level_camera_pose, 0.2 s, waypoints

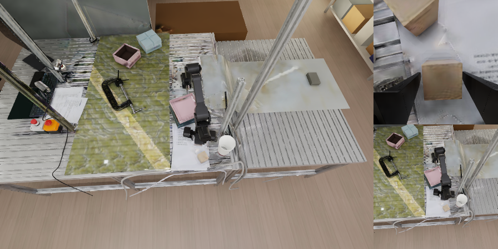R 73 1046 426, -3 99 -17, -99 0 14, 67. Camera 1084, 0 89 45, 100 0 0
R518761357497599483401500514067

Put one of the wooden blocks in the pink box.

R518761357497599483401500514027
